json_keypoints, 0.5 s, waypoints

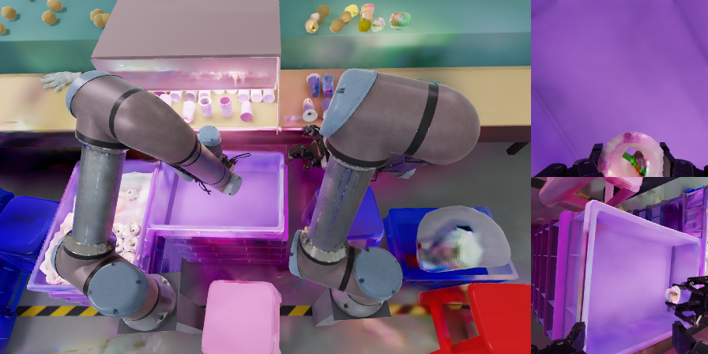R 458 -173 4, 9 62 -78, 0 78 62, 87. L 508 149 -142, 7 8 -99, -80 60 -1, 58. Camera -150 -45 937, 51 -1 -86, -6 -100 -2
{"right": {"points": [447.4, -247.8, 97.0, 457.5, -215.2, -29.9, 457.7, -131.3, 37.1]}, "left": {"points": [499.7, 139.0, -22.6, 477.1, 171.9, -142.3, 539.3, 125.4, -141.6]}}

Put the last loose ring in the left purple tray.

{"right": {"points": [447.4, -247.9, 97.0, 457.6, -215.3, -30.0, 457.7, -131.3, 37.2]}, "left": {"points": [469.8, 167.2, 26.7, 458.8, 183.0, -93.2, 488.8, 160.6, -93.0]}}
